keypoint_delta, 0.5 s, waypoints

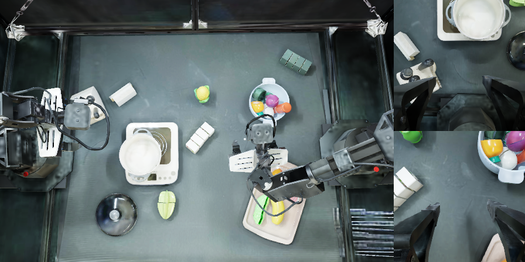R 143 911 183, -12 74 66, 99 4 14, 60. L -288 785 186, 35 94 2, 2 1 -100, 61. Camera 994, 0 97 23, 100 0 0

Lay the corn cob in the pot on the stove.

R417525579453438518452430558 L500500500500500500500500500
